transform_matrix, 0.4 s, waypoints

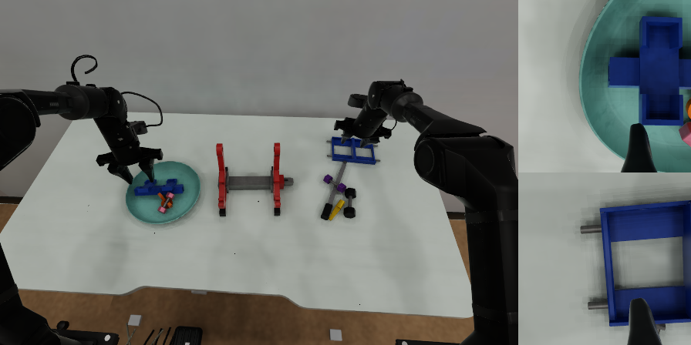R 553 -251 67, 23 3 -97, -12 -99 -6, 46. L 382 311 89, -14 -5 -99, 17 -99 2, 47. Camera 10 -9 658, 58 3 -82, 6 -100 0
right matrix: 0.966 -0.122 0.227 0.553 -0.132 -0.991 0.027 -0.251 0.222 -0.056 -0.973 0.067; gripper: 0.046
left matrix: 0.975 0.171 -0.141 0.382 0.166 -0.985 -0.047 0.311 -0.147 0.022 -0.989 0.089; gripper: 0.047

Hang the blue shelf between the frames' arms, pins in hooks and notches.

right matrix: 0.965 -0.069 0.253 0.559 -0.067 -0.998 -0.020 -0.267 0.253 0.002 -0.967 0.064; gripper: 0.047
left matrix: 0.986 0.125 -0.109 0.381 0.124 -0.992 -0.011 0.316 -0.109 -0.003 -0.994 0.097
